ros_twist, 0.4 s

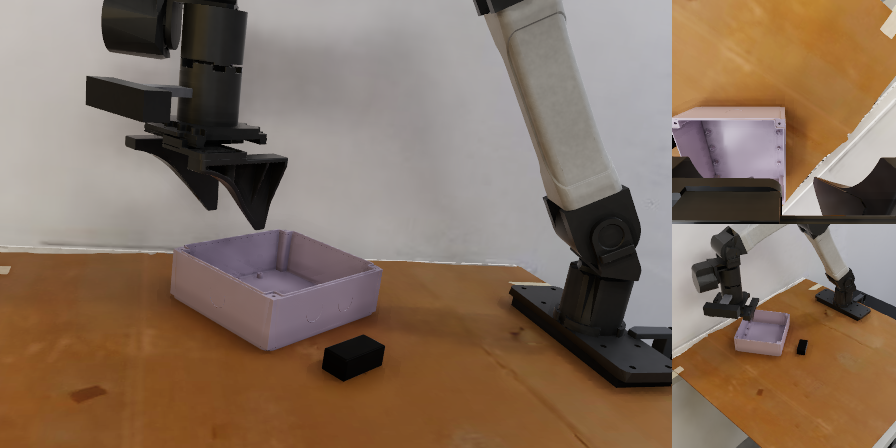R 354 -132 83, -1 1 -100, 54 -84 -1, 73. Camera 448 497 257, -30 -92 -27, -95 27 14

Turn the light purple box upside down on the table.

twist: {linear: {x: -0.001, y: 0.000, z: 0.001}, angular: {x: 0.00, y: 0.01, z: 0.00}}
gripper: {position: 0.073}
